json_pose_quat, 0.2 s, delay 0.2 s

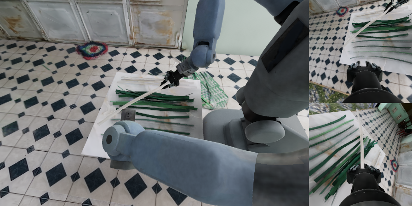R 481 -127 90, 58 -7 -81, 57 -68 46, 17. L 600 241 127, 24 -31 -92, -97 -12 -21, 31. Camera 448 457 722, 7 -59 -80, -99 -13 0
{"right": {"position": [0.481, -0.127, 0.090], "rotation": [0.151, 0.878, 0.368, 0.266], "gripper": 0.017}, "left": {"position": [0.600, 0.241, 0.127], "rotation": [0.035, 0.721, -0.663, 0.198], "gripper": 0.031}}

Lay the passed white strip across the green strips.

{"right": {"position": [0.540, -0.081, 0.089], "rotation": [0.129, 0.786, 0.522, 0.304], "gripper": 0.000}, "left": {"gripper": 0.032}}
